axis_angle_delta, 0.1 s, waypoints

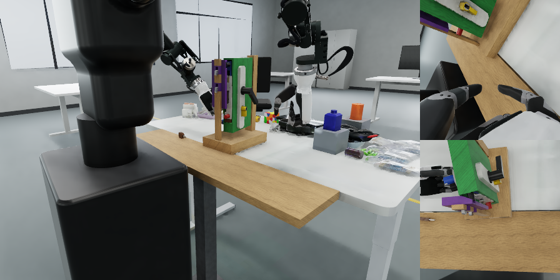R 405 -235 167, -18 77 -61, 57 -42 -70, 21, tips -3 115 203, -4 157 209, -13 120 143, -34 125 145, -52 130 146. L 466 66 165, 25 -97 0, 30 7 -95, 37, tips 11 106 207, 12 163 212, 20 120 144, 41 126 145, 59 131 145. Camera -231 -769 348, 55 78 -30, 81 -58 -1

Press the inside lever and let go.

right rotation: -0.36 -0.39 -0.85 0.5; gripper: 2.6; thumb: 0.0 0.1 0.0; index: 0.0 -0.1 0.0
left position: -0.9 -1.2 -0.4; rotation: 0.14 0.25 0.96 2.7; gripper: 4.0; thumb: 0.0 0.0 0.0; index: 0.0 0.0 0.0; middle: 0.0 0.0 0.0
